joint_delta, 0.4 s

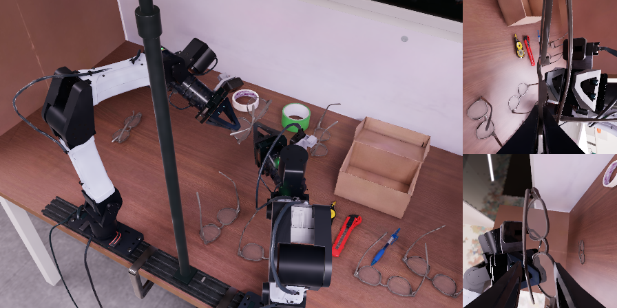R joints 24 71 23 53 -27 85, 299 -24 268, 61 79 7, 12 -1 -99, 34. L joints -16 86 75 -51 53 -17, 289 33 267, 6 -85 -53, -26 -53 81, 4. Camera -430 -374 1021, 60 35 -72, 50 -87 0

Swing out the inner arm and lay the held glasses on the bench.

R498503508507514505499 L500498500500500501496
